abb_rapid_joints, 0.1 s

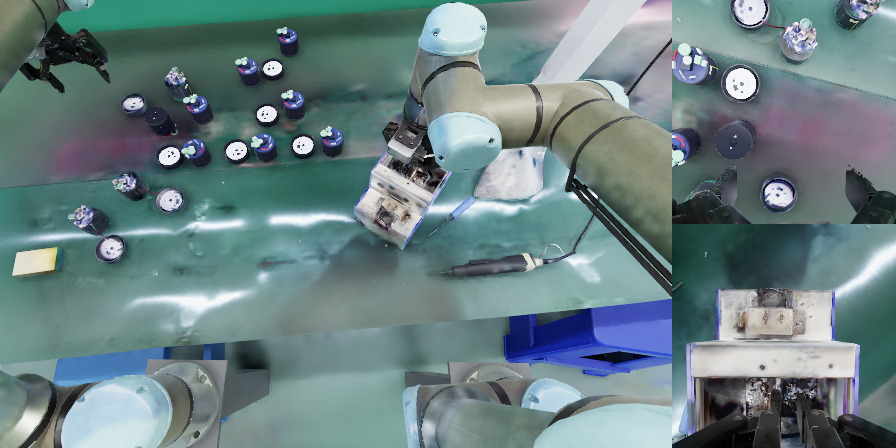R joints 94 -88 115 -118 -91 39, 453 -143 152, 0 0 -100, 56 83 0, 16. L joints 99 -67 82 -105 -90 -10, 620 534 200, 0 0 -100, -34 94 0, 87. Camera 82 -2 764, 37 1 -93, 1 -100 -1
T_ROB_R: MoveAbsJ [94.0,-87.6,115.1,-117.8,-90.6,38.8], vmax, fine, tool0;
T_ROB_R: g_MoveTo 15.7;
T_ROB_L: MoveAbsJ [98.9,-66.7,81.6,-105.4,-90.4,-10.4], vmax, fine, tool0;
T_ROB_L: g_MoveTo 87.3;

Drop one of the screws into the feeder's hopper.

T_ROB_R: MoveAbsJ [94.0,-87.6,114.8,-117.6,-90.6,38.6], vmax, fine, tool0;
T_ROB_R: g_MoveTo 26.4;
T_ROB_L: g_MoveTo 87.6;
